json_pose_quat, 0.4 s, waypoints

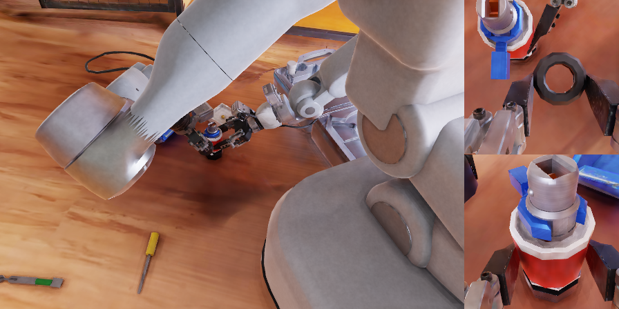R 372 232 54, 28 82 -50, 95 -32 1, 52. L 312 276 110, 11 -43 -90, -98 -21 -2, 40. Camera -350 484 867, 60 -26 -75, -40 -92 0
{"right": {"position": [0.372, 0.232, 0.054], "rotation": [0.291, -0.700, -0.507, -0.409], "gripper": 0.052}, "left": {"position": [0.312, 0.276, 0.110], "rotation": [0.135, 0.757, -0.612, 0.183], "gripper": 0.040}}

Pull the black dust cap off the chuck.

{"right": {"gripper": 0.011}, "left": {"position": [0.296, 0.289, 0.058], "rotation": [0.142, 0.761, -0.607, 0.181], "gripper": 0.000}}
